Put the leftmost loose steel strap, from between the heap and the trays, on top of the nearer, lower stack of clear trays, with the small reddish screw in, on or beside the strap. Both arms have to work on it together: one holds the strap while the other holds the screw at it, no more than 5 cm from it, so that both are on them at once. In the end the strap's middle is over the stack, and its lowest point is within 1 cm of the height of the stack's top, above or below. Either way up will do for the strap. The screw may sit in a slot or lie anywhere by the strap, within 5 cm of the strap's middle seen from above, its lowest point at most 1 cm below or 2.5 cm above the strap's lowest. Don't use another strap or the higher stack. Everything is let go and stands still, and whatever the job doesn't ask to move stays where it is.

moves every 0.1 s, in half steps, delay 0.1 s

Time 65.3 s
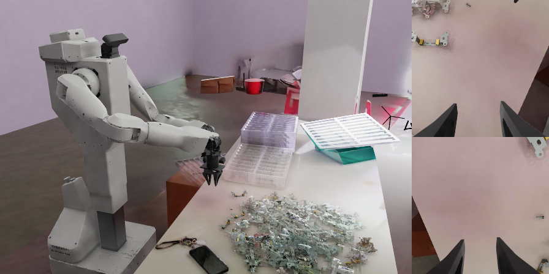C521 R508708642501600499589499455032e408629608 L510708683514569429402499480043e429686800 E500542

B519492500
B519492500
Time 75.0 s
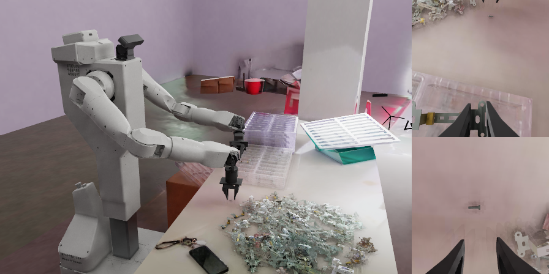C521 R530725638502600500598498480032e433642598 L543702704493569428401501511015e461669809 E500542

R499508517498492501500 L503504528
R501506515 L502504525
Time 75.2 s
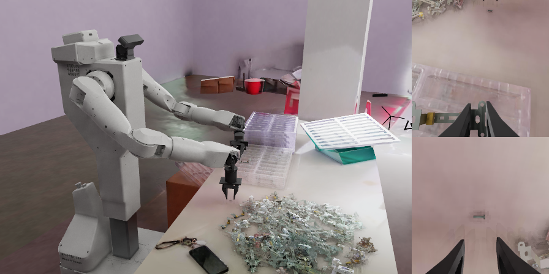C521 R530726640501600500599499483032e433642599 L544702707492569428401500511015e461668810 E500542

R503506514500496500500 L501506523
R501506510 L503504520
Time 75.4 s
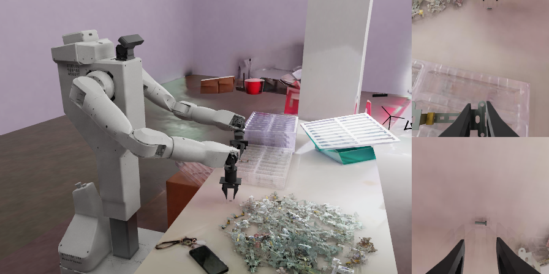C521 R530726642501600500599499485032e434642600 L544703708492569428401500511015e460668811 E500542

R501508510500496500500 L502504518
R501508510e498520511 L503502520
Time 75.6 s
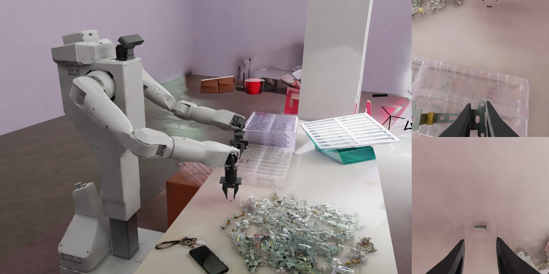C521 R530727643501600500599499486032e434643600 L544703710492569429401500512015e460668812 E500542

R501508508e497520510 L502504518
R498508507 L502504512
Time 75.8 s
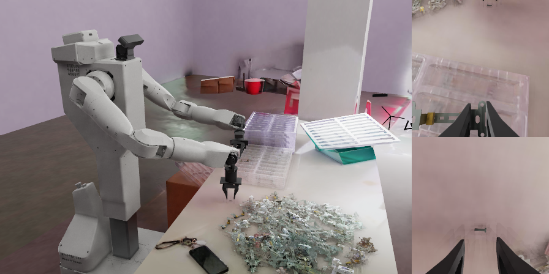C521 R530727643501600500599499487032e434644601 L544703711492569428401500512015e460667813 E500542

R496506501 L500504506
R499500498 L499502503
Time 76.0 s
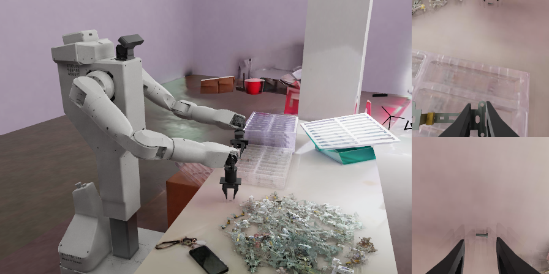C521 R530728644501600500599499487032e434645602 L545703712492570429401500511015e460667813 E500542

L499502503
L499504503
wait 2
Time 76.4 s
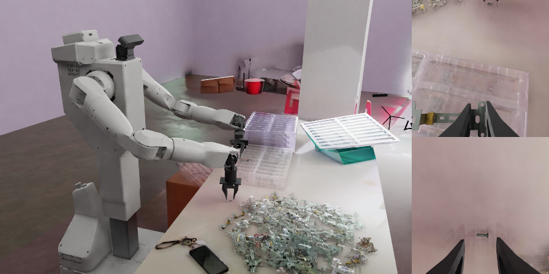C521 R530728644500600500599500487032e434645602 L544703712492569429401500511015e460667813 E500542

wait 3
R502508499
R501514497498498501500
R501520497
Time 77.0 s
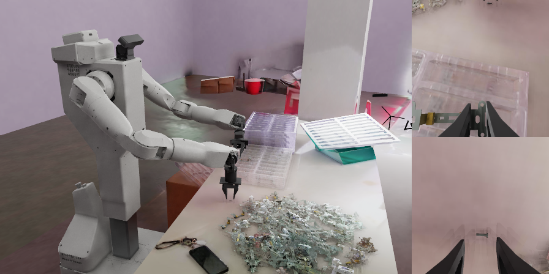C521 R530728644500600500599500487032e434645602 L544703712492569429401500511015e460667813 E500542

R503518501
R501516502
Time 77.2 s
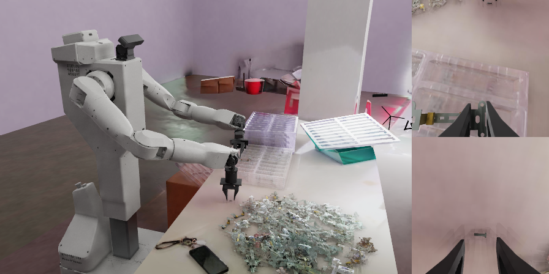C521 R530729644500600499599500487032e434645602 L544703712492569429401500511015e460667813 E500542

R500514500
R502512499
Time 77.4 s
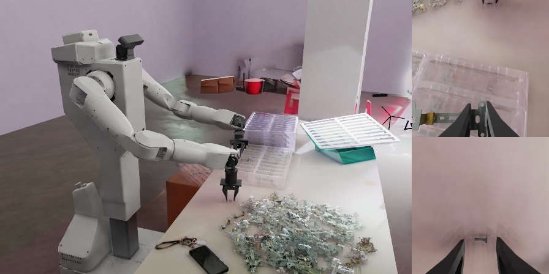C521 R530730644500600500599500488032e434646603 L544703712492569429401500511015e460667813 E500542

R502510499
R500510500
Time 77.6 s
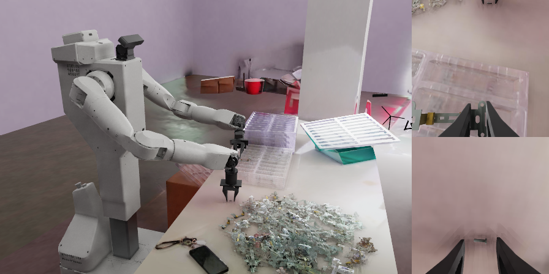C521 R530731644500600499599500487032e434646603 L544703712492569429401500511015e460667813 E500542

R500512500
R499512498
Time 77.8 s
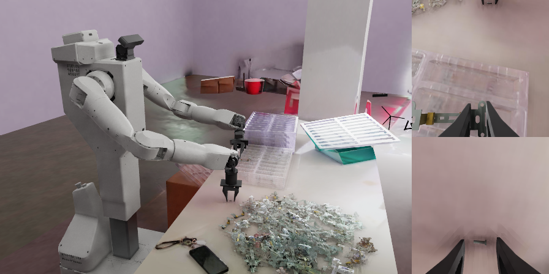C521 R530731644500600500599500488032e434646603 L544703712492569429401500511015e460667813 E500542

R500512500
R500500500
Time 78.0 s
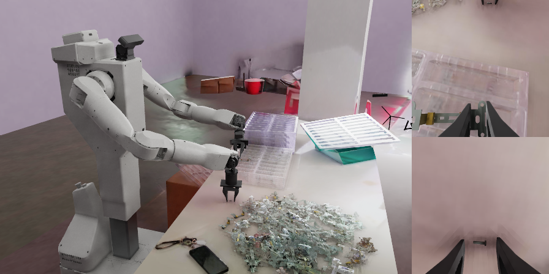C521 R530731644500600500599500487032e434646603 L544703712492569429401500511015e460667813 E500542

hold
hold
hold
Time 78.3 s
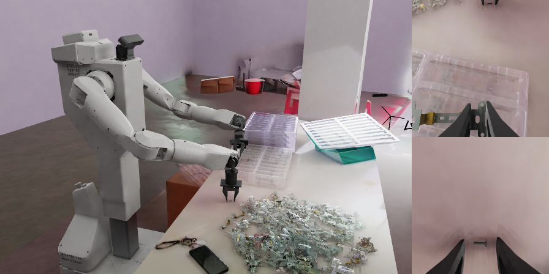C521 R530731644500600500599500488032e434646604 L544703712492569429401500511015e460667813 E500542

R499504498
R500504500
hold
R500504500500500500478
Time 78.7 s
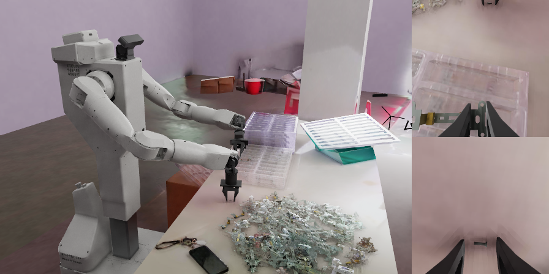C521 R530731644500600500599500488032e435646603 L544703712492569429401500511015e460667813 E500542

R499504498500500500478
R502502499500500500490
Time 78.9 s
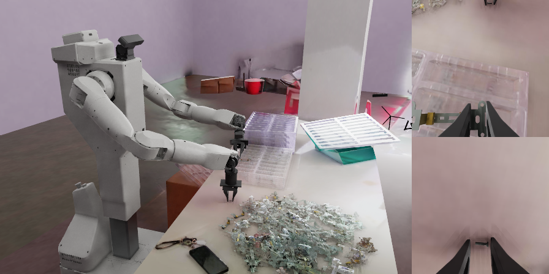C521 R530731644500600500599500488016e435646603 L544703712492569429401500511015e460667813 E500542

hold
hold
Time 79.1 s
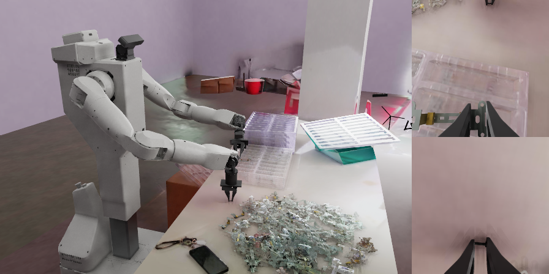C521 R530731644500600499599500488012e435646603 L544703712492569429401500511015e460667813 E500542

hold
R501482502
R502460506502502499500
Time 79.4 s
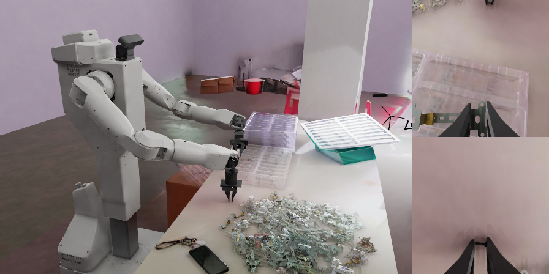C521 R530731644500600499599500488012e435646603 L544703712492569429401500511015e460667813 E500542

R512440521513506495500
R517428532525510493500
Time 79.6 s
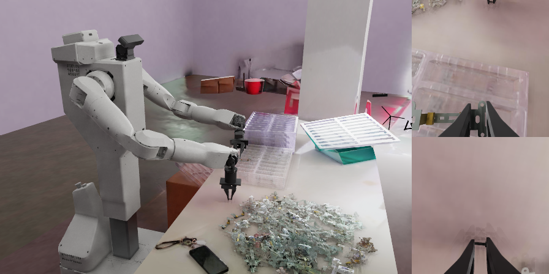C521 R530728646499600501599501488012e435645603 L544703712492569429401500511015e460667813 E500542

R516444522521510495500
R512462528522512497500
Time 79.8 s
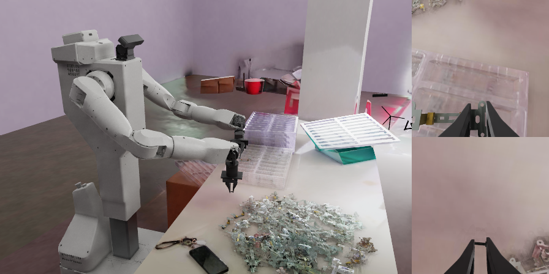C521 R532720650502599510599500484012e434644601 L544703712492569429401500511015e460667813 E500542

R516464547528514495500
R510478541520508497500
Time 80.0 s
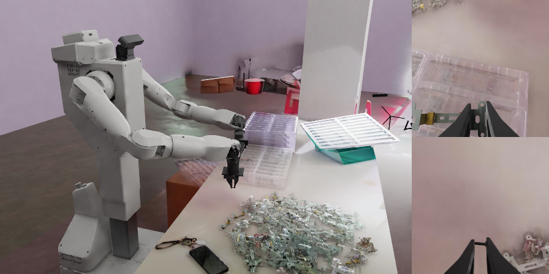C521 R534715652504598518598499479012e433644600 L544703712492569429401500511015e460667813 E500542

R511482545520508495500
R519476561527512493500
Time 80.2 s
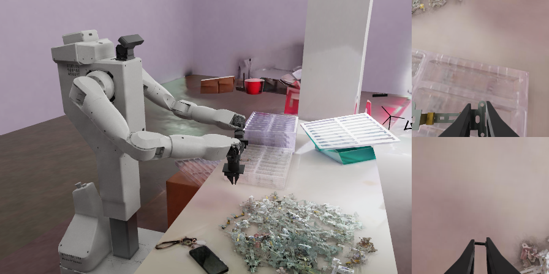C521 R535713656507597525597500476012e432646601 L544703712492569429401500511015e460667813 E500542

R512484547521508495500
R510492549521508495500
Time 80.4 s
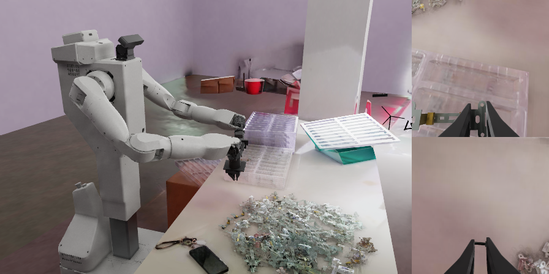C521 R537709661510594533596499472012e432648602 L544703712492569429401500511015e460667813 E500542

R519488561527512493500
R512492547520508495500
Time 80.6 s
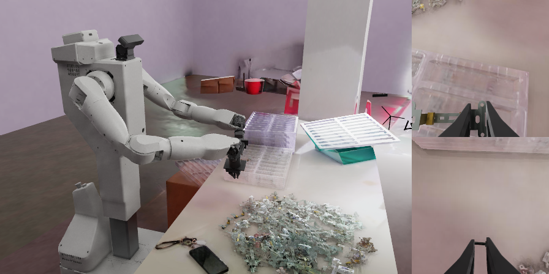C521 R539708665514591540595499468012e431650603 L544703712492569429401500511015e460667813 E500542

R509498552519508494500e488544527
R519492563526512489500e484554535
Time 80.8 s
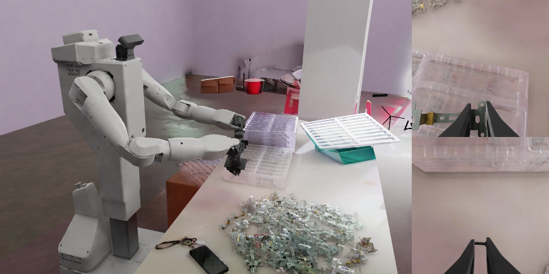C521 R541707670517587545594499466012e430654605 L544703712492569429401500511015e460667813 E500542

R509500552521508493500
R504510560520506495500
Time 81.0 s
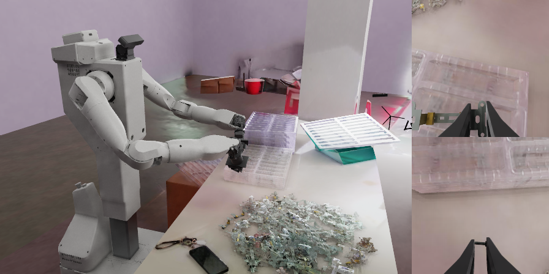C521 R544705674524583551592498461012e429658608 L544703712492569429401500511015e460667813 E500542

R519498568527512491500
R517496556520508491500
